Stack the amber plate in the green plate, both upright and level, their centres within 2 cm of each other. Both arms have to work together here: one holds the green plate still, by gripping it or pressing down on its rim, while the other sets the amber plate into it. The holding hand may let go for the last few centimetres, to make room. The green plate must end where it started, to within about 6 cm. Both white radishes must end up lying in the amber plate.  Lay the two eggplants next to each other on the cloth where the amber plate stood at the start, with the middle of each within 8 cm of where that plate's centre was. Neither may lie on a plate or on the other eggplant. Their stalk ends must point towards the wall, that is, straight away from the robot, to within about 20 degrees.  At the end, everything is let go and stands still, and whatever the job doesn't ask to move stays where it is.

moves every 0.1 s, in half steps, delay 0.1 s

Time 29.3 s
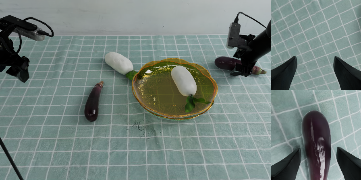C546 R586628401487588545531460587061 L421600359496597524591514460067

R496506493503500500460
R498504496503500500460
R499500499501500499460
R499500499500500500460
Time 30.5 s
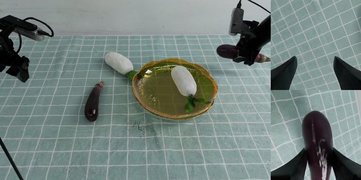C546 R583615400485588546529460587040 L421600359496597524591514460067

R506494500
R506494500
R503494500
R501496501
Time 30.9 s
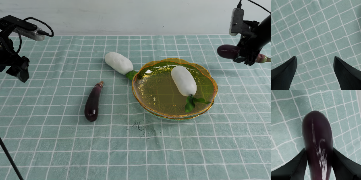C546 R584615399486588545529460587040 L421600359496597524591514460067

R501496501
R501496501
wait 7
R483490489
R465482478
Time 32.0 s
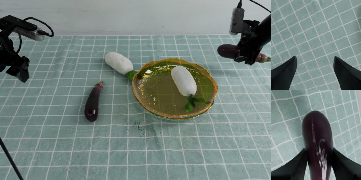C546 R584615399486588545529460587040 L421600359496597524591514460067

R444474469500496500490
R428472465501494501490
R423474466501492501490
R424478464500490500490
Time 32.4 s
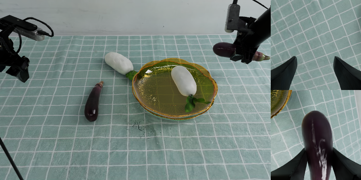C546 R576609394486588545528460587040 L421600359496597524591514460067

R424480461500486500490
R425482460500484500490
R447490472500488500490
R444494472501488499490
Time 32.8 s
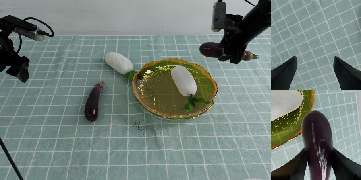C546 R564605388482588543521461589040 L421600359496597524591514460067

R437494468501486499490
R427494461500482500490
R441496472500486500490
R440500471501486499490
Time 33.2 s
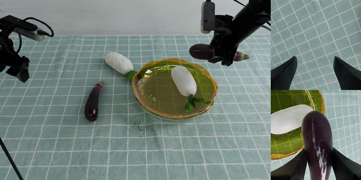C546 R554602382479588542515461591040 L421600359496597524591514460067

R434504465500484500490
R427504458500482500490
R443504471501486499490
R440508471503484500490
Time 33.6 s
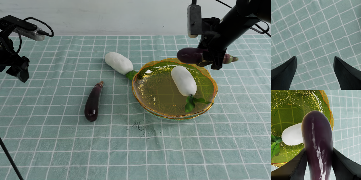C546 R544601377476589540507461592040 L421600359496597524591514460067

R433512467503482500490
R427516461503482500490
R443514471503486500490
R438514469501486501490
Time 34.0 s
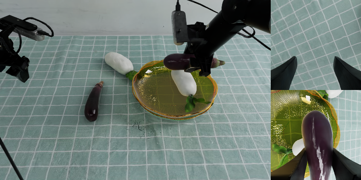C546 R534602371473588538499460592040 L421600359496597524591514460067

R434516465501484501490
R427518461503482500490
R443516471503486500490
R440516468503484503490
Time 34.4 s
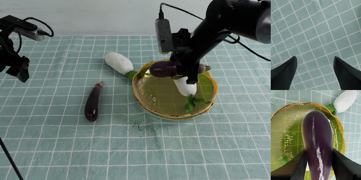C546 R524604365470588536492460591040 L421600359496597524591514460067

R434518465503484503490
R427520461504482501490
R441516469503486503490
R438516466501486501490
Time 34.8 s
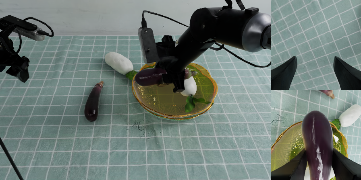C546 R514605360466587535484458589040 L421600359496597524591514460067

R432520464501484501490
R425522460503482503490
R441522469501486501490
R440526468501486501490
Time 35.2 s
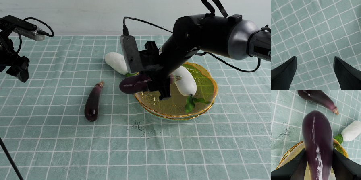C546 R504606354463586534477456587040 L421600359496597524591514460067

R432530464501486501490
R422530460503484503490
R440524471501486501490
R438520469503486503490
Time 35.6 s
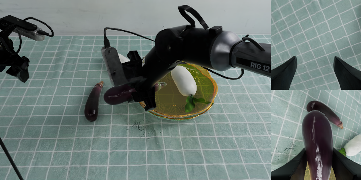C546 R494608348459586531470456584040 L421600359496597524591514460067

R434520468504486501490
R422522463506484503490
R440520471504486501490
R438520469503486503490
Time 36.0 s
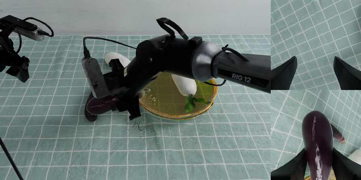C546 R482610341456585528463454580040 L421600359496597524591514460067

R434520468506486503490
R424522464506484503490
R440520471506486503490
R438522466504486501490
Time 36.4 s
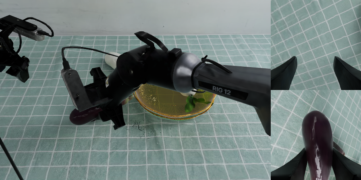C546 R473612337453584527458452577040 L421600359496597524591514460067

R433522467506486503490
R424522464506486503490
R443522471504490501490
R441524466503492503490
